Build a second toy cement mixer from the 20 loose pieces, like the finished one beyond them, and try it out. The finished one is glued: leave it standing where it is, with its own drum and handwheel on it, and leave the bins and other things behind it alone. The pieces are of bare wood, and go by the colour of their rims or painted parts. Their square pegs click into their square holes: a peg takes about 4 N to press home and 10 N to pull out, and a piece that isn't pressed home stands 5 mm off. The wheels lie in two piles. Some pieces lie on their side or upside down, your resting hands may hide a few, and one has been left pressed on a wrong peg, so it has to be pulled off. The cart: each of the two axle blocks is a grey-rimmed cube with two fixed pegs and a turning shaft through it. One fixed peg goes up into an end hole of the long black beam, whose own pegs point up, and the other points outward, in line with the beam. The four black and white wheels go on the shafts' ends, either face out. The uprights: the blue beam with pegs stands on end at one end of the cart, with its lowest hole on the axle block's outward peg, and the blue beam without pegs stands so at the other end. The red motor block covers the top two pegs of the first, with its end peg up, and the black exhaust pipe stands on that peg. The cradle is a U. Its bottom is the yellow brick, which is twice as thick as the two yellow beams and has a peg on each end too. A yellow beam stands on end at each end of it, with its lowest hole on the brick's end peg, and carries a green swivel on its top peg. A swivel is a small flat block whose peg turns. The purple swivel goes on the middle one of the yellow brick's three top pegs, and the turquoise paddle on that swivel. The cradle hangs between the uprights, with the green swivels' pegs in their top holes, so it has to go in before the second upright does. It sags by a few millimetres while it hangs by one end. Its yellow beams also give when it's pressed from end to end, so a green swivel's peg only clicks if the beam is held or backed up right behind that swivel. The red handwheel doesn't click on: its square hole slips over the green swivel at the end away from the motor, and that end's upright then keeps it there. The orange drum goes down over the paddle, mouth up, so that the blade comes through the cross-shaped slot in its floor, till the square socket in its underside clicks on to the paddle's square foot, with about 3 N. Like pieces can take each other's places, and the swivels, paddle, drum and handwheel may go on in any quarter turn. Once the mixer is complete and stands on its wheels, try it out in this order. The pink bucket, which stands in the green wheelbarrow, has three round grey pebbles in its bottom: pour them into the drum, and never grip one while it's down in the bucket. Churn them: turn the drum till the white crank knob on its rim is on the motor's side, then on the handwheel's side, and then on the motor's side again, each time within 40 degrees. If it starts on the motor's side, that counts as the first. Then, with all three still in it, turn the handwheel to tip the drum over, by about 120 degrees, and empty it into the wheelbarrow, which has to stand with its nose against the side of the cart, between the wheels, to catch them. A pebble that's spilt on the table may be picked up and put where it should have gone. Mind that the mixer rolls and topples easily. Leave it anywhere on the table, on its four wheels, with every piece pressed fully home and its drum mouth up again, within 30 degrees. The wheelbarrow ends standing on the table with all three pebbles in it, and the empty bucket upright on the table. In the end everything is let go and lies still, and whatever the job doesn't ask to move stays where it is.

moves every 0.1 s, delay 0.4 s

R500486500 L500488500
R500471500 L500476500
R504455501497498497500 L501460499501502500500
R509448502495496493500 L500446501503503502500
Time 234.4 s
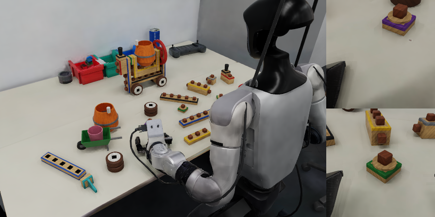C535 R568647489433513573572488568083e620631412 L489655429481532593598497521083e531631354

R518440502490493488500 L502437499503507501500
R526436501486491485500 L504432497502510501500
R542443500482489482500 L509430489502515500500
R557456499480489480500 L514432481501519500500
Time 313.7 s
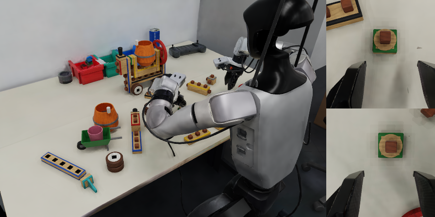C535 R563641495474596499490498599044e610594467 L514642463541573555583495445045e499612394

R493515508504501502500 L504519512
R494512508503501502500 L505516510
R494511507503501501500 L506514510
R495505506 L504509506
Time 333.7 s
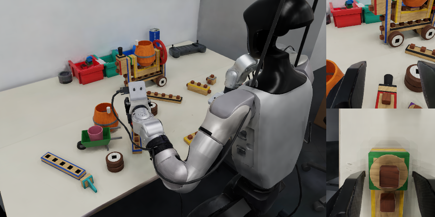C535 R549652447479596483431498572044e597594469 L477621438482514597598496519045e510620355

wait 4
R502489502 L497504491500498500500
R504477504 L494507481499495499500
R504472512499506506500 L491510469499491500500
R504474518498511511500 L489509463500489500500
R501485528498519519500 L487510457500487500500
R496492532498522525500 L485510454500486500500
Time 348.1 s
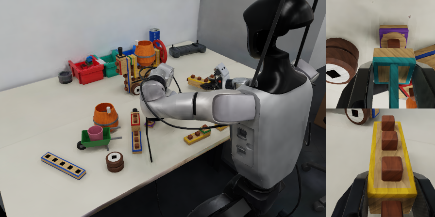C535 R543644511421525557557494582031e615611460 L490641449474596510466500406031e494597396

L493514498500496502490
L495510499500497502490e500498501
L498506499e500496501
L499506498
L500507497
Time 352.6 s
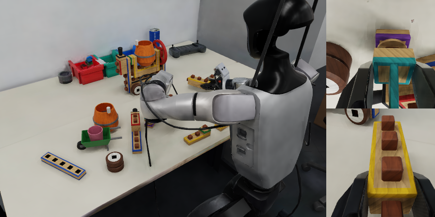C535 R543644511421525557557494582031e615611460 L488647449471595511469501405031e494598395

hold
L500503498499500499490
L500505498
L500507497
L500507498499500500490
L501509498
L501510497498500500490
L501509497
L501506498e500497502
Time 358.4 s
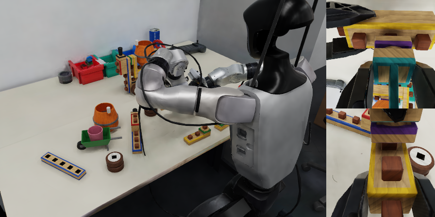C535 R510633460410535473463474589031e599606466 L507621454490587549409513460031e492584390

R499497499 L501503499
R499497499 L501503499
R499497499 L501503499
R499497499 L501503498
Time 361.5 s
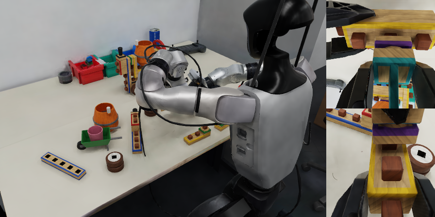C535 R510633460411536473462474589031e599606466 L507622454491587549410513460031e492585390

L502501498
L502501498
L502501498
L502501498
L501501499
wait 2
R502504502
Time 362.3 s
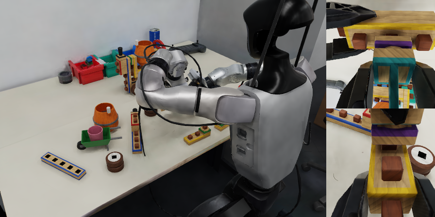C535 R510633460411536473462474589031e599606466 L507622454492587549410514460031e492585390

R501503502
R501503502
R500500501 L501502500
R499497500500500501490 L501504500500500501490
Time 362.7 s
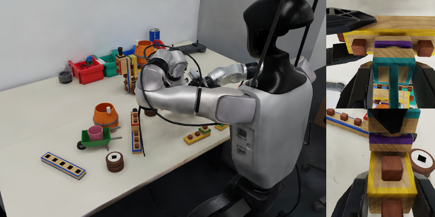C535 R509632459411535472462474589031e599606466 L507622453492587548409513460031e492585390

R498494499 L501506499
R496490498501499503490 L500507498499500501490
R495488497501499504490 L501509498
R494486497501499505490 L501510497498500501490
R495487497500499505490 L501509497
R495487496500498505490 L501508497
R495487496500498505490 L501507497
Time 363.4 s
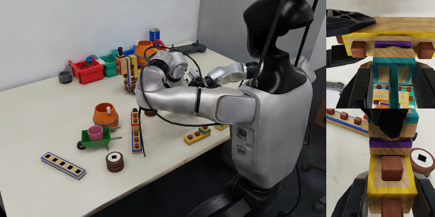C535 R509632459411536472462474588031e599606466 L507623454491587548410514459031e492585390

R495487496500498505490 L501507497
R495487496500498505490 L501507496
R495487496500498505490 L501507496
R495487496500498505490 L501507497
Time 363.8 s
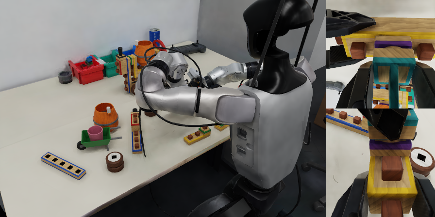C535 R509632459411536473462474589031e599606466 L507624454491587549410514459031e492585390

R495488497500498505490 L501507497
R496489497500498505490 L501507496497501500490
R496490497500499504490 L501508496497501500490
R496490497501499504490 L502509495497501500490
R497491497500499504490 L502509495497501500490
R498495498500499503490 L502506497
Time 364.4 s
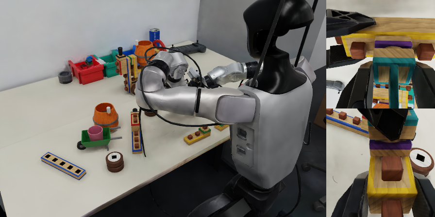C535 R509632460411536473462474589031e599606466 L507623454490587549410513459031e492585390

R500498499500500501490 L501504498498501500490
R502502500500500500490 L501502498499501500490
R503507500500501498490 L501501499
R503506500 L502502499
R503506500 L502502499
R503506500 L502503499
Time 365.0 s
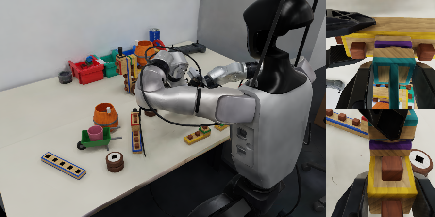C535 R509631460411535473462473589031e599606466 L507623454490586549410513459031e492585390

R503506500 L502503499
R503506500 L502503499
R502506500 L502503499
R502506500 L501503499
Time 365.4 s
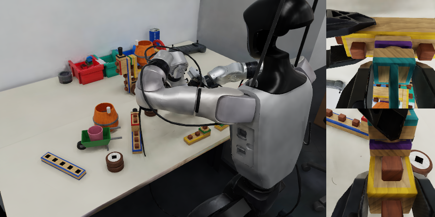C535 R509631460410535473463473589031e599606466 L507623454490587549410513459031e492585390

R502505500 L501502499
R502505500 L501502499500500500516
R502505500 L501502499500500500516
R502505500 L501502499500500500514
R503509503500501497490
R503509503500501497490
R503509503500501497490
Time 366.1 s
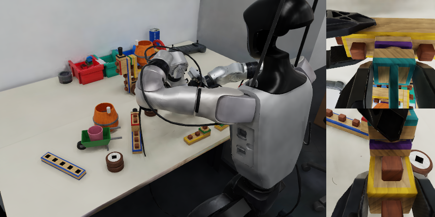C535 R509630459410533472462472588031e599606466 L507623454491587549410513459042e492585390

R503508503500501497490
R503508503500501497490
R502508503500501497490
R502508503500501497490
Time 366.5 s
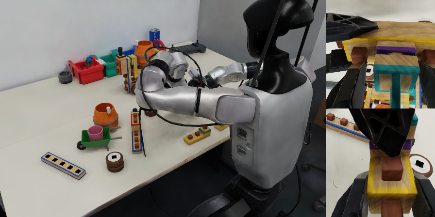C535 R509630459410533472462472588031e599606466 L508623454491587549410513460044e492585390

R502507503500501497490
R503507503500501497490
R503507503500501497490
R503507503500501497490
R503507503500501497490
R503507503500501497490
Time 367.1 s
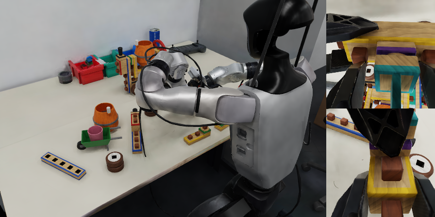C535 R509630459410533472462473588031e599606466 L508623454491587549409513460045e492585390

R502507503
R502506503
R502506502
R502505501
R502504501
R502504501
R502504501
R502504501
R502504501
R501504500
R501503500
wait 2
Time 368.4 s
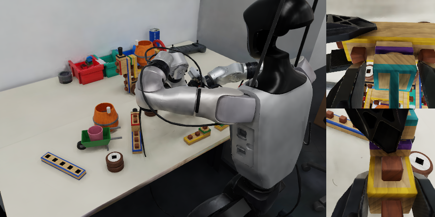C535 R509631460410534472462473589031e599606466 L508624454491587549409513460045e492585390

hold
hold
L501490495
L502480489
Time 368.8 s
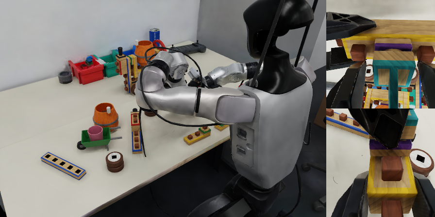C535 R509632460410535472462474589031e599606466 L508624454491587549409513460045e492585390

L505481483497495492500
L508490480494490485500
L509500480491483477500
L508505481489479473500
L509510481488477470500
L508511481488477469500
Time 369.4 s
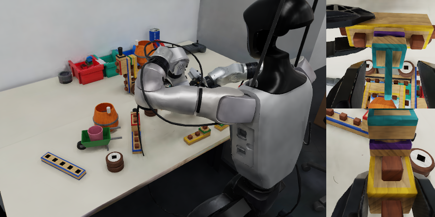C535 R509632459410535472462474589031e599606466 L507618450491588547411515456045e492583387

L507511481488476469500
L508510481488477470500
L508512482488476470500
L508514482488477470500
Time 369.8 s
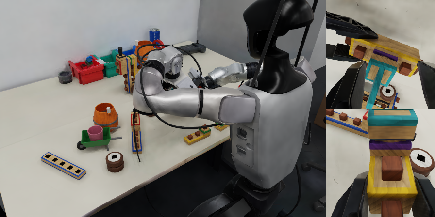C535 R509632459410535472462474589031e599606466 L509619444508593537432532435045e491583382

L509518482488477469500
L509519483489477469500
L508522483489476470500
L506523484489476470500
